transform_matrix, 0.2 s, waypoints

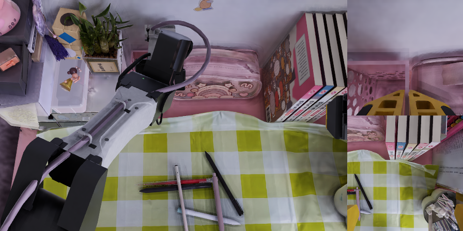R 274 -270 305, 44 3 -90, 1 -100 -3, 94. L 489 52 101, 70 0 -72, -1 -100 -1, 2. Camera 61 31 813, 39 -1 -92, -2 -100 0
right matrix: 0.898 0.011 0.441 0.274 -0.004 -0.999 0.033 -0.270 0.441 -0.031 -0.897 0.305; gripper: 0.094
left matrix: 0.715 -0.014 0.699 0.489 -0.017 -1.000 -0.002 0.052 0.699 -0.011 -0.715 0.101; gripper: 0.002

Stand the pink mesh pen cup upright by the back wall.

right matrix: 0.897 0.011 0.441 0.274 -0.004 -0.999 0.033 -0.270 0.441 -0.031 -0.897 0.305
left matrix: 0.732 0.001 0.681 0.486 -0.018 -1.000 0.021 0.063 0.681 -0.027 -0.732 0.084; gripper: 0.000
